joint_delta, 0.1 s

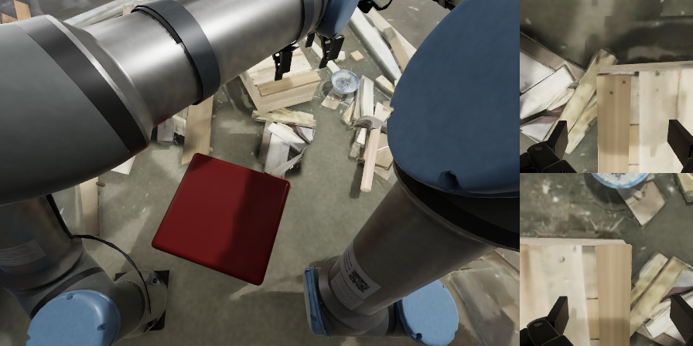R joints 86 -66 82 -104 -88 67, 649 -207 181, -4 4 -100, -95 -32 3, 87. L joints 47 -58 70 -99 -90 -153, 603 -73 186, -3 4 -100, 95 32 -2, 87. Camera 113 -4 647, 34 -4 -94, -5 -100 2

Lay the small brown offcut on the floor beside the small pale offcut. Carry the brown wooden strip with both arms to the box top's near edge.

done
